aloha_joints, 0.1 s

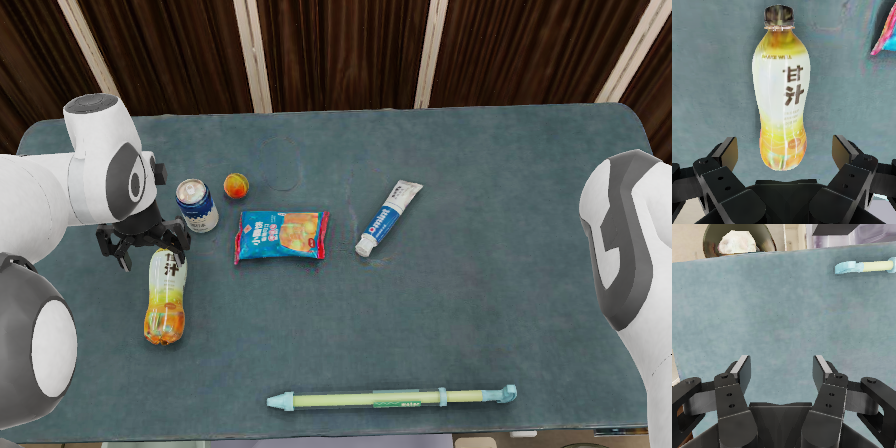R joints -28 -25 -1 -145 0 120 108, 353 -442 280, -1 1 -100, 2 100 1, 54. L joints 10 3 -3 -138 0 126 -45, 420 298 134, -26 -3 -97, 12 -99 0, 81. Camera -8 -46 1052, 49 3 -87, 4 -100 -1
[0.179, 0.057, -0.060, -2.412, -0.001, 2.203, -0.787, 0.96, -0.482, -0.431, -0.017, -2.537, -0.005, 2.099, 1.877, 0.63]

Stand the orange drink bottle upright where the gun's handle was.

[0.180, 0.075, -0.062, -2.430, 0.003, 2.242, -0.788, 0.96, -0.484, -0.439, -0.017, -2.541, -0.006, 2.098, 1.875, 0.63]
